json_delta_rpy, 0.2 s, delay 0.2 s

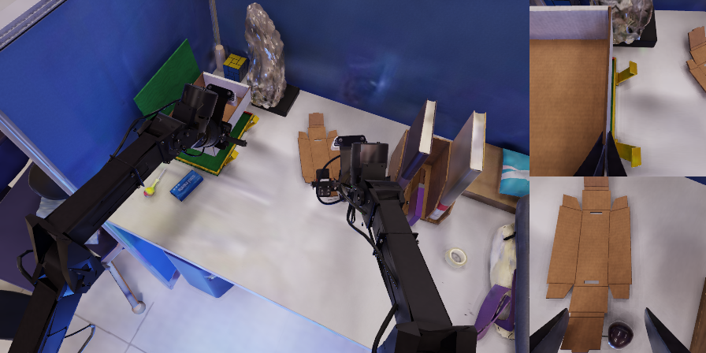R 605 -152 62, 60 19 -77, 30 -95 0, 70. L 640 144 105, 69 -12 -72, -17 -99 0, 2. Camera 166 -77 747, 50 13 -86, 24 -97 0

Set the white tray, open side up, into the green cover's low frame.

{"left": {"position": {"x": -3.3, "y": 0.6, "z": -20.7}, "rotation": {"roll": -1.5, "pitch": -1.6, "yaw": -0.8}, "grip": 0.00}}
